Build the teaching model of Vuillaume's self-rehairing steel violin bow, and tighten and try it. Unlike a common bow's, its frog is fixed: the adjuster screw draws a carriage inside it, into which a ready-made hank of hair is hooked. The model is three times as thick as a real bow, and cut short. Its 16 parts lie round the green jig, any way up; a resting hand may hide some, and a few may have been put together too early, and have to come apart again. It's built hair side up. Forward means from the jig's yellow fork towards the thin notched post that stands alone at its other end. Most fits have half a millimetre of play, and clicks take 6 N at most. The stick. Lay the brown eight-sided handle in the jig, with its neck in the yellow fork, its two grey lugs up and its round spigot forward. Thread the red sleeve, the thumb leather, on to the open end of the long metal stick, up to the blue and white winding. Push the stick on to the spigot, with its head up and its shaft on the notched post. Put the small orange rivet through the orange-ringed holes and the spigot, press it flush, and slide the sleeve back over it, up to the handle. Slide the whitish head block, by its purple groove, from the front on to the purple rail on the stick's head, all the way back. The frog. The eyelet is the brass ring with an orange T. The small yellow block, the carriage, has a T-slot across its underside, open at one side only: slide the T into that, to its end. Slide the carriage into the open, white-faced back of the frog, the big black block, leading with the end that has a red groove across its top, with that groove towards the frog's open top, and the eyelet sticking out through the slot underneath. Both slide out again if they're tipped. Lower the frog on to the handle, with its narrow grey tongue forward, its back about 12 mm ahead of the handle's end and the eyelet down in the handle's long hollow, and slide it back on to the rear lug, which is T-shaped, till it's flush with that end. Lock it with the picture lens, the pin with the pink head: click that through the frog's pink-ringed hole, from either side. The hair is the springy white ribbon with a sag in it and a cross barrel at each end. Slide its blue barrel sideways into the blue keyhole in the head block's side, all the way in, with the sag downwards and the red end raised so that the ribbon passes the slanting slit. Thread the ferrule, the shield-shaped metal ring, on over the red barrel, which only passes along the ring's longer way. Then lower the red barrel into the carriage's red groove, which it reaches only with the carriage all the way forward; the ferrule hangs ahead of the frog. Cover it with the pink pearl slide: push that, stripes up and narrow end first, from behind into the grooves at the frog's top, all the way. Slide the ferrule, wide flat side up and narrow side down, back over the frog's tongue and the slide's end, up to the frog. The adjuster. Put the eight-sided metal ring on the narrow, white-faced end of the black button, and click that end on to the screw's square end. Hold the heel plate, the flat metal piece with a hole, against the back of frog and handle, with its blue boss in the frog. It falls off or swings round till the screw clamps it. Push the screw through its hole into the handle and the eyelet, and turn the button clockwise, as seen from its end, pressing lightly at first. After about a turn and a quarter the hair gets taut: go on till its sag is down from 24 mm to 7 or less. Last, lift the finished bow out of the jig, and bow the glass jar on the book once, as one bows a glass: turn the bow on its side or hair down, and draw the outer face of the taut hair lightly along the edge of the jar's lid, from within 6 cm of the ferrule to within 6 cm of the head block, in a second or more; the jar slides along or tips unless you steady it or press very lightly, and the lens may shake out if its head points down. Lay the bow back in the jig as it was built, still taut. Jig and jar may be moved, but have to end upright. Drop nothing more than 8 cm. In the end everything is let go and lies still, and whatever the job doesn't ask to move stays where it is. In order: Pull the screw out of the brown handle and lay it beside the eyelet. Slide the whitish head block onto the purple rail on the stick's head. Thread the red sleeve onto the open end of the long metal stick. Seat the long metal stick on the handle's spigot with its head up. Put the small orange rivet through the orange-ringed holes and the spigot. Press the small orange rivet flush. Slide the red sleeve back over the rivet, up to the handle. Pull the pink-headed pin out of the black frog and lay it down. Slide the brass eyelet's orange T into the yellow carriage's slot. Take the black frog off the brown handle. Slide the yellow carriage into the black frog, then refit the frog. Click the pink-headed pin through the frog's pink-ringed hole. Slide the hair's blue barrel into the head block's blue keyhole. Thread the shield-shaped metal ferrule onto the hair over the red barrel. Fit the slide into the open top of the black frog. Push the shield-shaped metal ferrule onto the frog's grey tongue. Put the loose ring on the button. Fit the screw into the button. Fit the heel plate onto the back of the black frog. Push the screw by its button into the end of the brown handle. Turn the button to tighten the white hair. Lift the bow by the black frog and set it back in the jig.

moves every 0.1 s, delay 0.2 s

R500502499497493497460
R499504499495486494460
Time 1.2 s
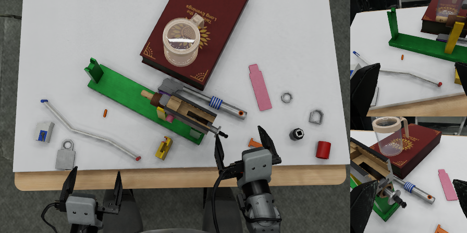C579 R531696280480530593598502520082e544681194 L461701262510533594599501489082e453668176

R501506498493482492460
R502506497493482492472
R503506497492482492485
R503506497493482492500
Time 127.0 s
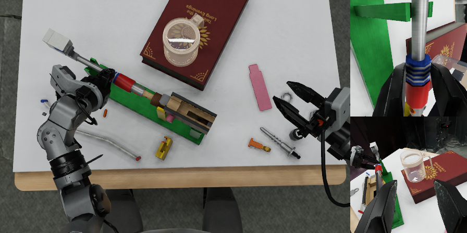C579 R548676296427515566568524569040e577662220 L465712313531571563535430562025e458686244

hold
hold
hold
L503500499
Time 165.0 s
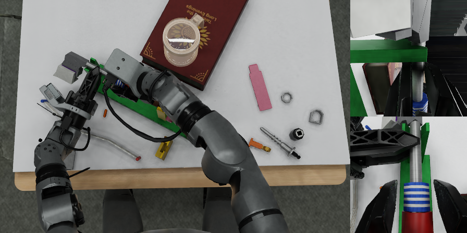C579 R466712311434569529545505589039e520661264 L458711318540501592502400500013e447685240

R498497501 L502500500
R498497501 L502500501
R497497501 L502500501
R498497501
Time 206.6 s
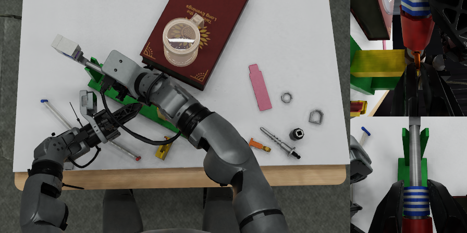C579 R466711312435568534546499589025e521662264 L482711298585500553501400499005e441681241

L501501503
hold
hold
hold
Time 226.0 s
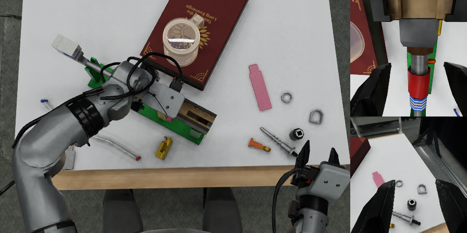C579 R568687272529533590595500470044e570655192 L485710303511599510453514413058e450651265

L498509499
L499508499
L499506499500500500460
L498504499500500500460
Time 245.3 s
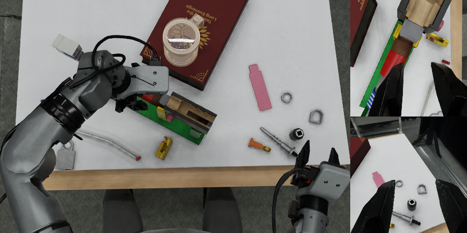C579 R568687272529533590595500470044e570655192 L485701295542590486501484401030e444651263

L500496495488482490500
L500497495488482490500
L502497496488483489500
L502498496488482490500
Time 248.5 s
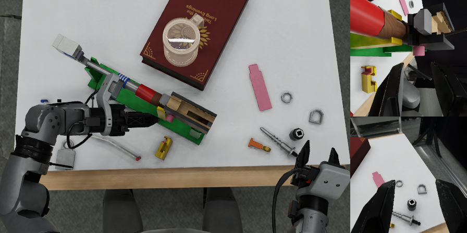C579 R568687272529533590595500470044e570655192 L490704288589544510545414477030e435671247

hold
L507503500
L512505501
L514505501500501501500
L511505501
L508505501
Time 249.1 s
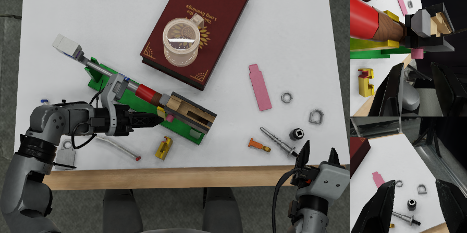C579 R568687272529533590595500470044e570655192 L493705288590543509544414476030e437672248

L508505502
L508505502
L507505502
L505505501
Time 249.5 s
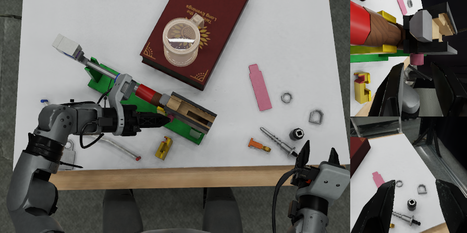C579 R568687272529533590595500470044e570655192 L497706288590543509544413476030e438673249

L505504501
L503503501
L502503501
L500502501500500501471
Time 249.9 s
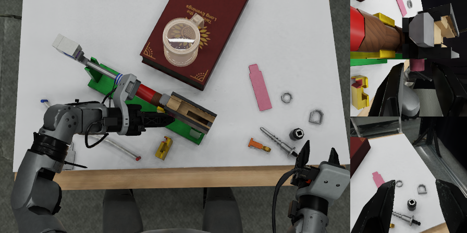C579 R568687272529533590595500470044e570655192 L498707288590543509544413476030e440674249

L500502500501500501471
L501502500501500501485
L500501500500500501486
L500501500500500501486
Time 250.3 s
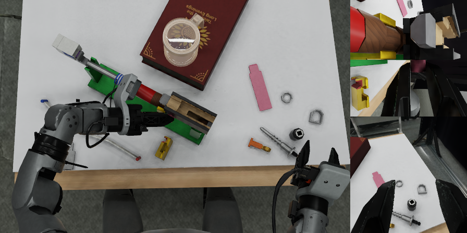C579 R568687272529533590595500470044e570655192 L498707288590543510544414476015e440674249

hold
hold
hold
hold
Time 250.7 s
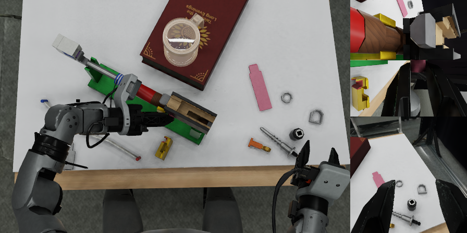C579 R568687272529533590595500470044e570655192 L498707288589544510545414476015e440674249

L500502499
L499502497
L499502496
L499502495499501501490
L498502495
L498503494
L498503494
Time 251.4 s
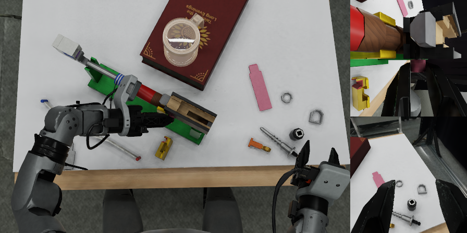C579 R568687272529533590595500470044e570655192 L498707288589544510545414476015e439674248

L497504494
L498503494
L498503495
L498503496
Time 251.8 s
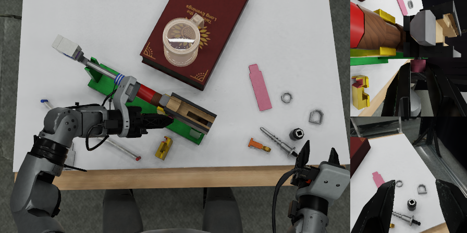C579 R568687272529533590595500470044e570655192 L498707287589544510545414476015e439674248

L499503496
L498503496
L499503496
L499503496
L499503497
L497503494
L496503491
L495503489
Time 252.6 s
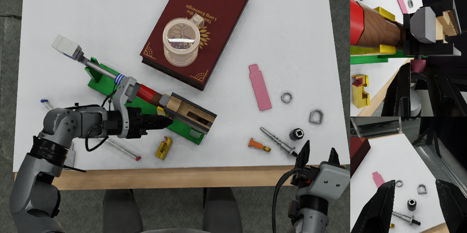C579 R568687272529533590595500470044e570655192 L498707287589544510545414476015e438675247

L496503491
L496503490
L495503490
L495503489
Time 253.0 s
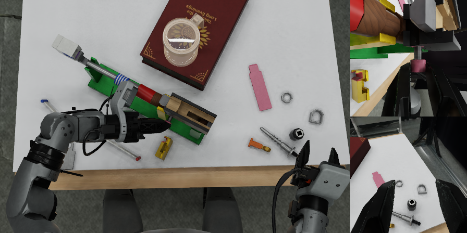C579 R568687272529533590595500470044e570655192 L496707285589544510545414476015e437675245

L496503491
L496503490
L496503490
L495503489
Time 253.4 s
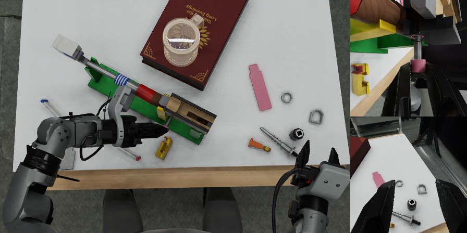C579 R568687272529533590595500470044e570655192 L495707282589544510545414476015e435675243

L496503490
L496503490
L496503490
L495502490e500505492
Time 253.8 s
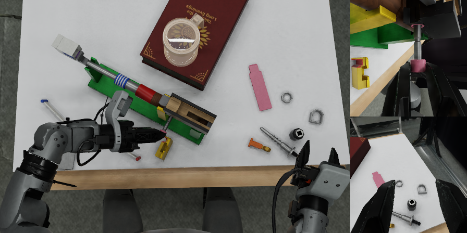C579 R568687272529533590595500470044e570655192 L494707280589544510545414476015e434676241

L497498493e501505493
L497499497
L499499498
hold
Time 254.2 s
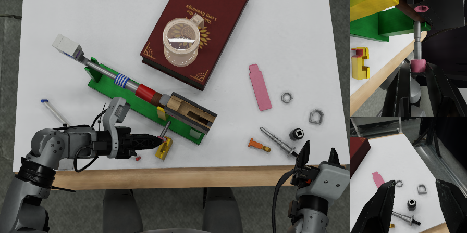C579 R568687272529533590595500470044e570655192 L493708277589544509545414477015e433677238

hold
hold
hold
hold
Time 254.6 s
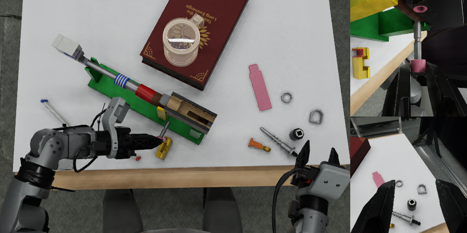C579 R568687272529533590595500470044e570655192 L492708276589545509545414476015e433677238

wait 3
L492506503501497507490
L485510507503494515490
L480511509504491519490
L479510510504491519490
L477510512505491519490
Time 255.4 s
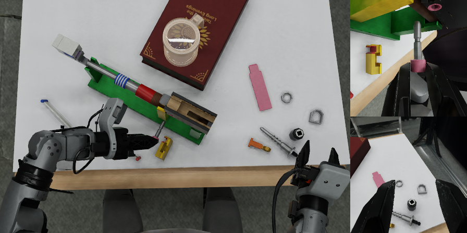C579 R568687272529533590595500470044e570655192 L488711278581557515559423477015e432677236

L475511513505491520490
L473512513505490520490e502504496
L473512513504490520490e504506497
L472513513504490521490
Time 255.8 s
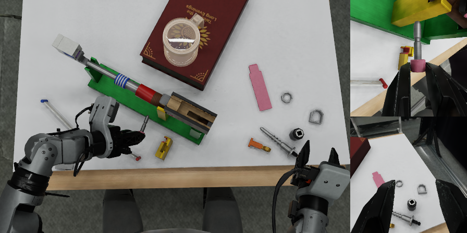C579 R568687272529533590595500470044e570655192 L480716282562574526578441480015e431676235

L470515513504491522490
L471518513504491521490
L472520512504491522490
L473523511504491522490
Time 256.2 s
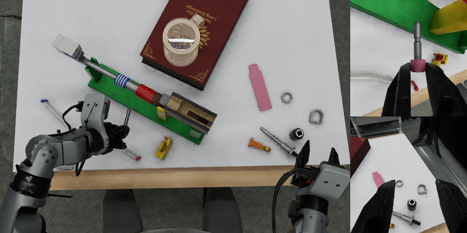C579 R568687272529533590595500470044e570655192 L471720285542584535591460486015e432678234

L473524511503491522490
L481518507502493515490
L484517506502494513490
L485516506502495513490
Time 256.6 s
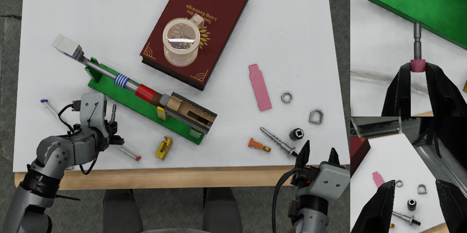C579 R568687272529533590595500470044e570655192 L463727289518589541598483494015e435680235

L486518505501495513490
L487515504501496511490
L491512504501498507490
L494510503501499504490
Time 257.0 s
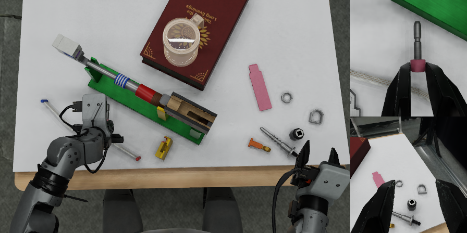C579 R568687272529533590595500470044e570655192 L459733290504590543600496499015e437681235

L498509502
L499509501
L499510501
L498510500
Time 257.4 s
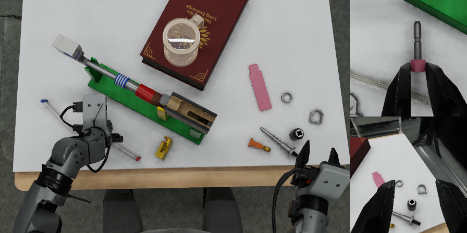C579 R568687272529533590595500470044e570655192 L457736291500590544600499501015e438682236

L499507500
L499504501
L499503500
hold
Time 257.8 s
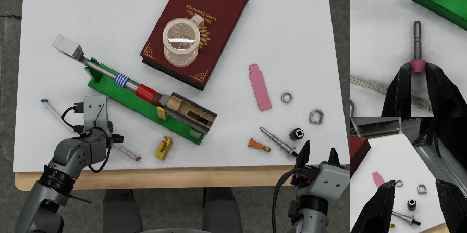C579 R568687272529533590595500470044e570655192 L457738291500590544600499501015e439682236

hold
hold
hold
hold
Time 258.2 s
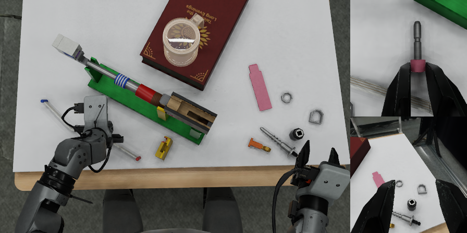C579 R568687272529533590595500470044e570655192 L457739291500590544600500501015e439682236

hold
L500500500500500501514
L500500500500500501514
L500500500500500500511
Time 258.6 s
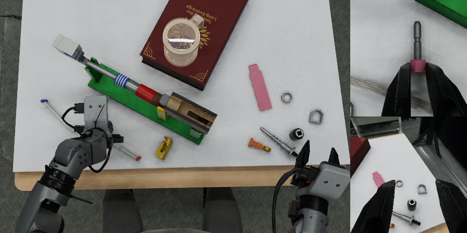C579 R568687272529533590595500470044e570655192 L457739291499590544600500501016e439682236

hold
hold
hold
hold
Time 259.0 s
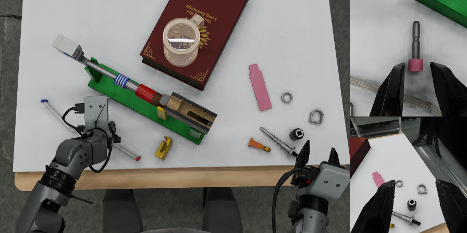C579 R568687272529533590595500470044e570655192 L457739291499590544600501501028e439683236

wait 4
L500493497
L500486494
L502481491
L504480490
L518476487497507497507
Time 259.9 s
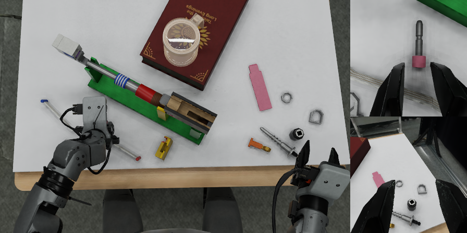C579 R568687272529533590595500470044e570655192 L456736290498589545600502502028e438682235

L531472484495512496507
L539477481493515495500
L541484479493514495500
L536490481494511495500
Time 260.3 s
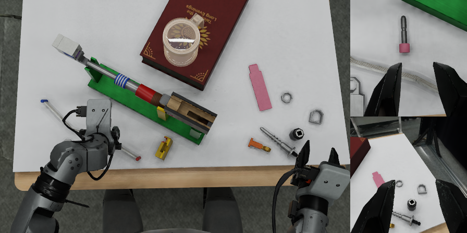C579 R568687272529533590595500470044e570655192 L464727285504591541600499492034e437682234

L536495479495511495500
L535497479495512496500
L535498479495512496500
L522499486496508497500
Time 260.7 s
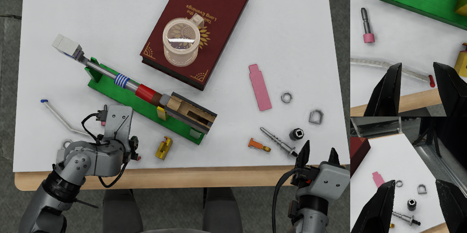C579 R568687272529533590595500470044e570655192 L476725279513593534598494480034e440683236

L519501487496507497500
L518502488496508497500
L519503487496508497500
L516503488496507498500
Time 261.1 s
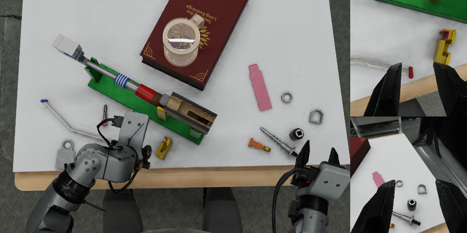C579 R568687272529533590595500470044e570655192 L482725275518594529595490472034e443685237

L514503490496506498500
L512502492497505498500
L509504492496507497500
L508506492495509497500
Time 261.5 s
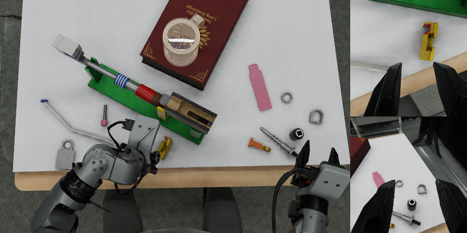C579 R568687272529533590595500470044e570655192 L486726272521595525594488467034e445685238

L506508493495510497500
L503508494496509498500
L502505495497506499500
L501503497498503500500
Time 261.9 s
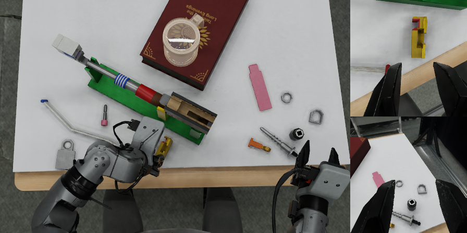C579 R568687272529533590595500470044e570655192 L488727271527595519590483459034e445685239

L501501498
L502501498
L502500498
L502500498
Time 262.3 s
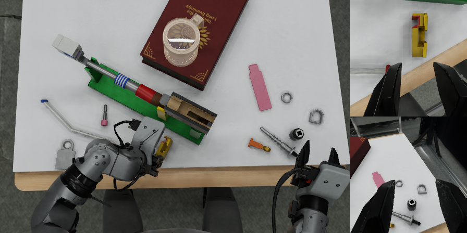C579 R568687272529533590595500470044e570655192 L488728270527595516589482457034e445684239

L502500497
L502500497
L502500498
L502500498
L502500497
L502500497
L502500498
L502500497
L502500497
L502500498
L502500497
L502500497
L502500498
L502500497
L502500497
L502500498
L502500498
L502500497
L502500498
L505508499
L507514500
L506517501
L506515500
L505510499499500499500
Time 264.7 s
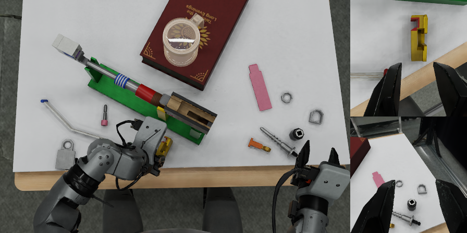C579 R568687272529533590595500470044e570655192 L489732271527595516588482457034e446685239

L505508499
L505508499
L505509499
L505507500
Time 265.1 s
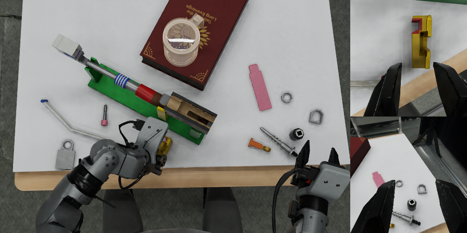C579 R568687272529533590595500470044e570655192 L490735271528595515589481458034e447685239

L505506500
L505505499
L505503499
L504501499
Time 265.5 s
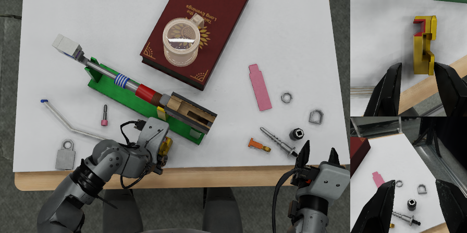C579 R568687272529533590595500470044e570655192 L490737271527595515589481458034e448685240

L504500499500501500466
L504500498500501500466
L503500498500500500481
L503500498500500499483
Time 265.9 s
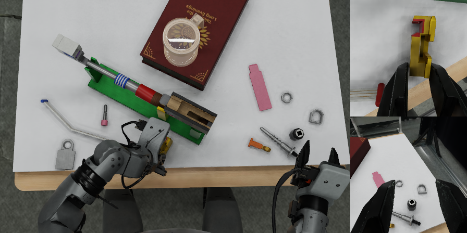C579 R568687272529533590595500470044e570655192 L490738272527595516589482458019e448685240

L504500498500501499483
L504500498500501499483
L504500498
L504500497
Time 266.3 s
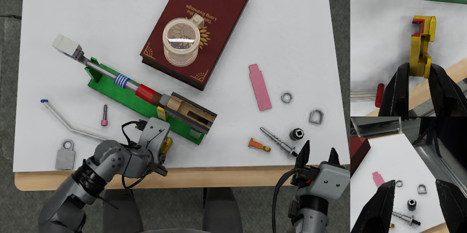C579 R568687272529533590595500470044e570655192 L491738272527595516589482458019e448685240

L503500498
L503500498
L504500497
L504500497
L503500497
L503500497
L504500497
L504500497
L503500497
L503500497
L504500497
L504500497
L503500497
L503500497
L504500497
L504500497
L503500497
L503500497
L504500497
L504500497
L504500497
L503500497
L503500497
R498506500498492499484 L502487496
R496512501495485497484 L501475495
R498514501495483496491 L491469493501500498490
R498512502496484497500 L480470493504499498490
